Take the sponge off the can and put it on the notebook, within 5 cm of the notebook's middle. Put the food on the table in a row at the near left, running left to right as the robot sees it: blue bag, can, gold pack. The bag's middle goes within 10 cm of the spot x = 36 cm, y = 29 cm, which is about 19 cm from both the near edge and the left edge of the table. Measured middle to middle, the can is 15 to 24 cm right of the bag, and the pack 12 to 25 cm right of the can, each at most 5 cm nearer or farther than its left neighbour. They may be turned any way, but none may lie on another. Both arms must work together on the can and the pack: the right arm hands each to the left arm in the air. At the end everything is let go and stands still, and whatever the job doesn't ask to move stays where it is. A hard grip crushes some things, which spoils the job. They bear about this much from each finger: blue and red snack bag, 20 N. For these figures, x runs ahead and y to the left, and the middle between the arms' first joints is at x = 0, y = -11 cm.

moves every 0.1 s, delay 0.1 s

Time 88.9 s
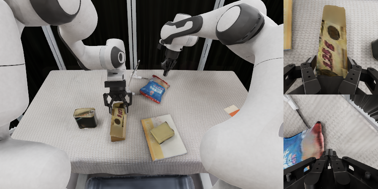C543 R532659460479597485571526566001e574554361 L469661386501585447400499496068e444521340

L500493511500500499507
L500479516
L500461520503496500500
L499448521507493501500
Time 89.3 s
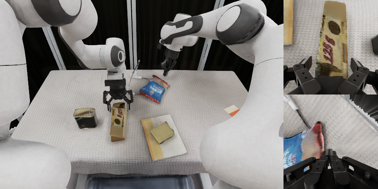C543 R532659460479597485571526565001e574554361 L469660390502586448400500495080e443521340

L498442514516484504500
L499439505524477505500
L504444496527466507500
L510451487526458508500
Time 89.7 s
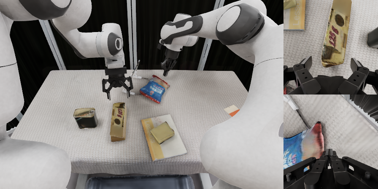C543 R532659460479597485571526565001e574554361 L469650400504592460401497483080e442516335

L521465483518448509488
L530477484511441508488
L536488489505436506481
L538494495503434505492
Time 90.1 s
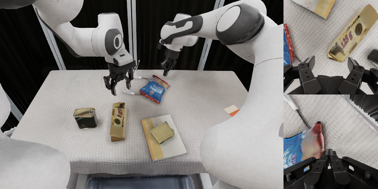C543 R532659460479597485571526565001e574554361 L475638400506599486427495432068e442506318

L537496499501435504485
L526497498501452503492
L526498500501452503493
L526498503501451504492
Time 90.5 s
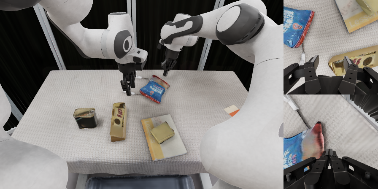C543 R532659460479597485571526565001e574554361 L486637401507600493480495402053e445505316

L522499503501459503492
L526499505501455504492
L527501507501452505492
L521501507500461505492
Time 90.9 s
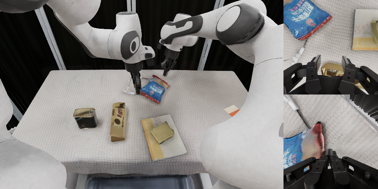C543 R532659460479597485571526565001e574554361 L493636402507600497527495404044e448506316

L525501508501457505493
L521512512500459505495
L518522516500459506495
L509536520500472504500
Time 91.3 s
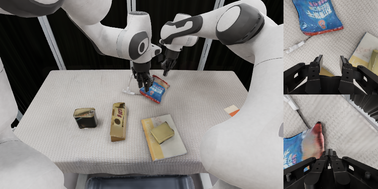C543 R532659460479597485571526565001e574554361 L500637404503600499567497426034e452508319

L502546523500485503500
L497549522500494502500
L495548518500497502500
L498541512
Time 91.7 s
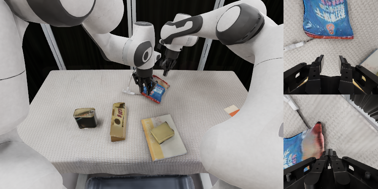C543 R532659460479597485571526565001e574554361 L501647409501600499579499439032e457514326

L501534507
L502519504
L502508502
L502499501
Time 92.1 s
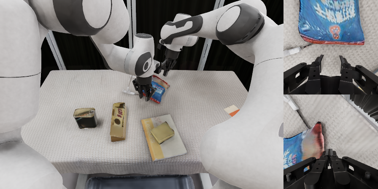C543 R532659460479597485571526565001e574554361 L500660412500600499580499440032e461521334

L502495501
L501494500
L501495499
L500496499
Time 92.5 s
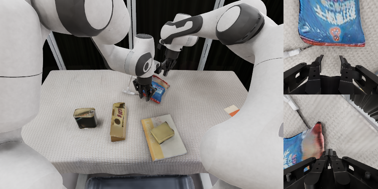C543 R532659460479597485571526565001e574554361 L501661412500600499580500440032e461521334

L500496498
L500496498
L500496498
L500497498
L499498497
L499499497
